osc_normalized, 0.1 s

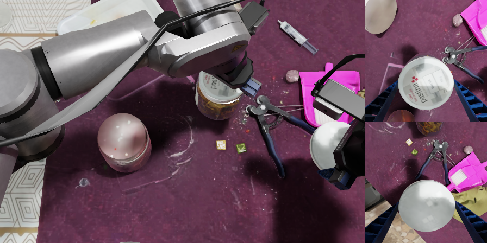R 336 -258 194, 8 15 -98, 87 -50 0, 99. L 470 -58 128, 17 -15 -97, -50 -86 5, 97. Camera 149 -18 849, 30 4 -95, 12 -99 0

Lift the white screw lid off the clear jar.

[0.000, 0.000, 0.000, 0.000, 0.000, 0.000, -0.15, 0.006, 0.005, 0.041, 0.001, -0.006, -0.001, -0.12]
